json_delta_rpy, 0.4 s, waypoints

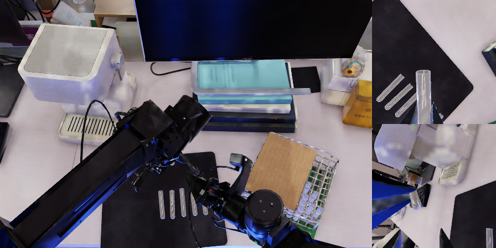R 320 19 169, 65 74 -14, 26 -39 -88, 31. L 370 88 183, 39 16 -90, 78 -58 23, 10. Camera 3 -1 866, 54 4 -84, 2 -100 -4

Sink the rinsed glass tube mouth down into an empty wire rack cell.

{"right": {"position": {"x": 7.5, "y": 10.8, "z": 4.9}, "rotation": {"roll": 11.0, "pitch": 1.8, "yaw": -7.8}, "grip": 0.36}, "left": {"position": {"x": -8.9, "y": -2.7, "z": -3.9}, "rotation": {"roll": -1.4, "pitch": 7.0, "yaw": 3.3}, "grip": 0.05}}
